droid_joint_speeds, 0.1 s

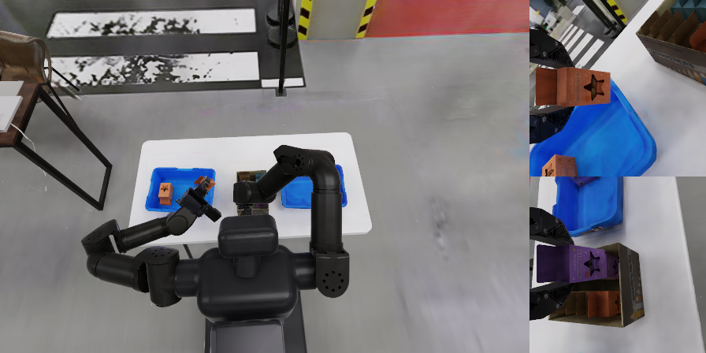R joints -125 -3 138 -123 -5 30 51, 404 -43 192, 40 -20 -90, 14 98 -15, 50. L joints -43 64 -76 -129 -71 31 -61, 475 208 183, 73 1 -68, -46 74 -48, 50. Camera -140 -38 1397, 46 -3 -89, -5 -100 1

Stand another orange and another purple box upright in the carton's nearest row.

[-0.03, 0.14, 0.04, 0.19, 0.36, -0.69, 0.07, 0.56, -0.18, -0.03, -0.07, 0.03, -0.15, -0.46, -0.13, 0.56]
